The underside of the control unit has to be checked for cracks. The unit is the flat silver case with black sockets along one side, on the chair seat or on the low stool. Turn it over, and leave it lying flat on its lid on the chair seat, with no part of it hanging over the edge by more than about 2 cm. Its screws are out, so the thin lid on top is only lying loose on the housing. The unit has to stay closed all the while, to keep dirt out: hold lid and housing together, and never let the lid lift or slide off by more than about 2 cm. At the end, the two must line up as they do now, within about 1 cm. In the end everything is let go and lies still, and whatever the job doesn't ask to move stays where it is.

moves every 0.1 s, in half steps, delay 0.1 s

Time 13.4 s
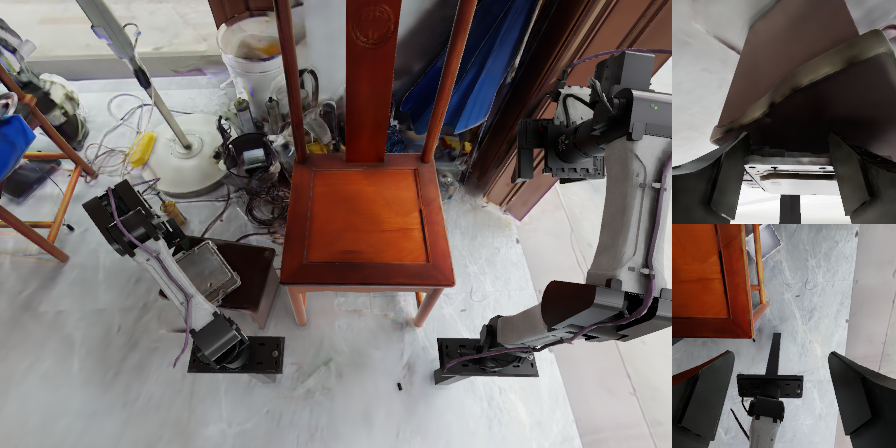C561 R594644354499589546600501499087 L375759358505600491572503570075

L483504497517440508490
L484506498517440510490
L484506498517438510490
L488506497517438510490
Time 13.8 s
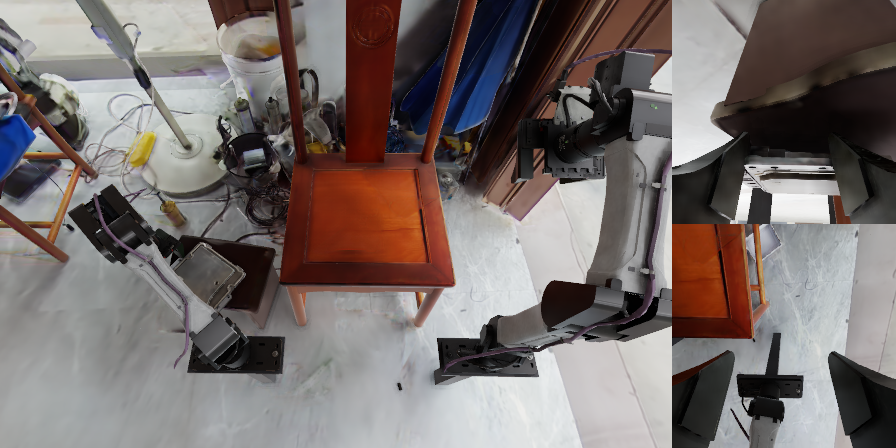C561 R594644354499589546600501499087 L375758350506599491551505586075

L488508497520438511490
L490508498518438512490
L491508500518436512490
L492508501519436513490
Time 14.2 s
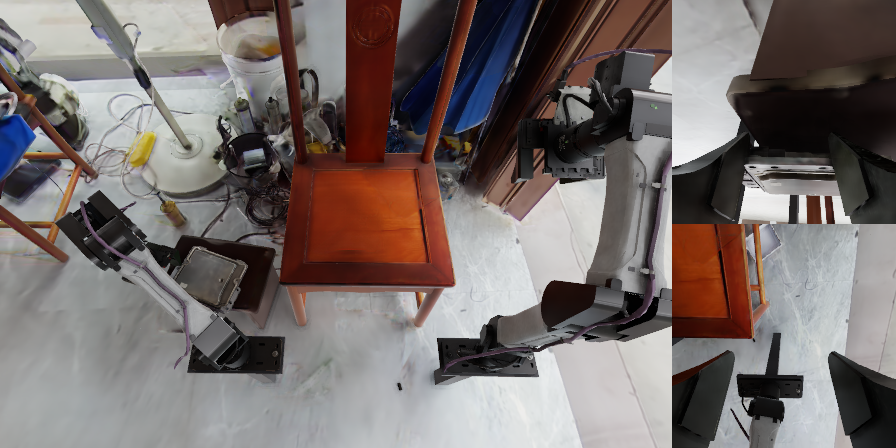C561 R594644354499589546600501499087 L377758342507599491526507596075

L492510501519436513490
L495510502519436513490
L495510502519436513490
L497510503520436515490
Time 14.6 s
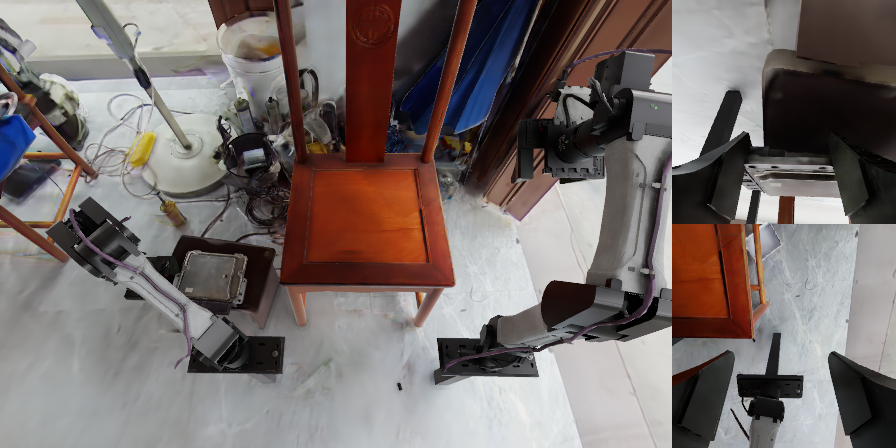C561 R594644354499589546600501499087 L381757335507599492499508600075

L498510505518436516490
L500512509518436516490
L500512511518436516490
L502512510518434516490
